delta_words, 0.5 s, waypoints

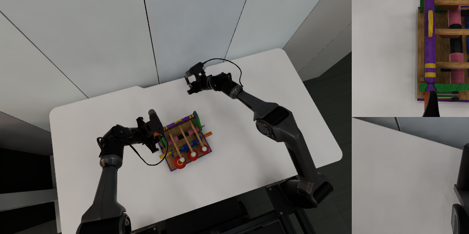R 88 850 439, -40 84 36, 77 9 63, 19. L -69 747 171, 48 84 25, 47 0 -88, 36. Camera 916, 0 95 31, 100 0 0

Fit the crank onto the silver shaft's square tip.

R right 3 up 33 near 21 tipnear 9 cw 12 tipleft 4 close 19 L left 22 down 56 near 52 tipnear 7 ccw 2 tipright 3 close 36
